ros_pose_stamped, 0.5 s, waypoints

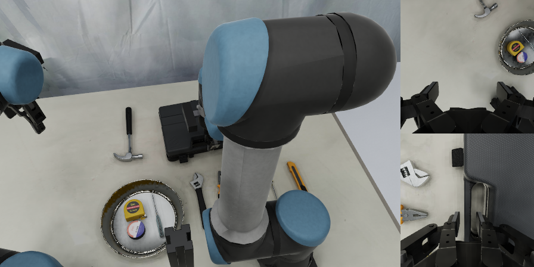R 366 -176 61, -1 1 -100, 100 1 -1, 26. L 328 272 336, -3 1 -100, -68 -73 1, 85. Camera -200 -3 883, 59 -15 -80, -23 -97 1
right_pose: {position: {x: 0.3656, y: -0.1759, z: 0.0608}, orientation: {x: -0.704, y: -0.710, z: 0.001, w: 0.005}}
right_gripper: {position: 0.0262}
left_pose: {position: {x: 0.3280, y: 0.2721, z: 0.3362}, orientation: {x: 0.931, y: -0.365, z: -0.013, w: 0.000}}
left_gripper: {position: 0.0849}

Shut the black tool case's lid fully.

right_pose: {position: {x: 0.3661, y: -0.1762, z: 0.1462}, orientation: {x: -0.704, y: -0.710, z: 0.000, w: 0.005}}
right_gripper: {position: 0.0260}
